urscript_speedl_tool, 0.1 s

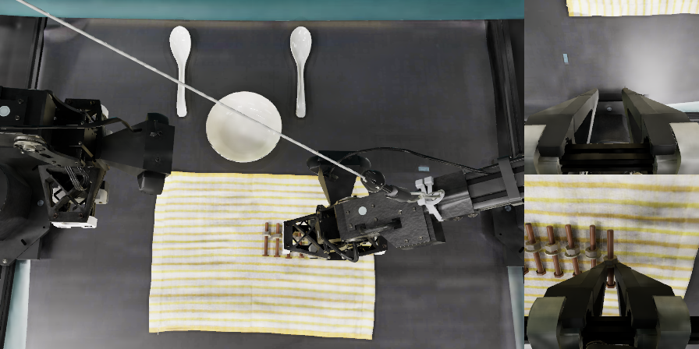R 97 765 97, -4 100 -1, 100 4 -1, 4. L -229 617 166, -5 100 -1, -1 -1 -100, 22. Camera 797, -1 96 27, 100 1 0

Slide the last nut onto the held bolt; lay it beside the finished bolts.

speedl(in_tool([-0.002, -0.002, 0.019, -0.11, 0.01, 0.13]), a=5) # right
rq_move(255) # right
speedl(in_tool([-0.029, -0.005, -0.003, 0.00, 0.00, 0.00]), a=5) # left
rq_move(162) # left
